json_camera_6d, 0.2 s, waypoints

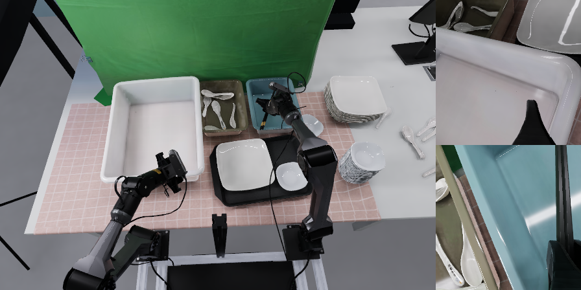R 223 -158 1124, -2 -3 100, 91 41 3, 12. L -135 80 918, 43 -18 88, 45 89 -4, 43. Camera 1055, -1 -48 -87
{"right": {"position": [0.223, -0.158, 1.124], "rotation": [0.408, -0.913, -0.017, 0.913, 0.407, 0.031], "gripper": 0.012}, "left": {"position": [-0.135, 0.080, 0.918], "rotation": [0.778, -0.420, -0.467, 0.453, 0.890, -0.045], "gripper": 0.043}}

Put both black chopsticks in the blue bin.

{"right": {"position": [0.240, -0.184, 1.155], "rotation": [0.462, -0.887, -0.003, 0.886, 0.462, 0.028], "gripper": 0.000}, "left": {"position": [-0.097, 0.087, 0.921], "rotation": [0.855, -0.268, -0.445, 0.268, 0.961, -0.066], "gripper": 0.034}}
